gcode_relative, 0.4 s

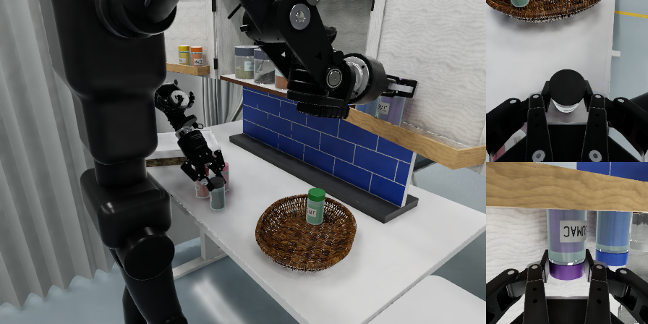R 372 -475 394, 97 10 -21, -10 99 1, 44. L 211 -88 76, 14 -69 -71, -98 -21 0, 44. Camera -215 -819 519, 53 75 -41, 82 -58 0

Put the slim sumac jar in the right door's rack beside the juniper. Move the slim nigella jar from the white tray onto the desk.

T1 G91 G1 X0.0 Y-0.3 Z-2.4 A-0.1 B0.0 C-0.4 S59.6
T2 G91 G1 X1.2 Y-0.1 Z-2.3 A0.1 B-0.3 C0.1 S62.8
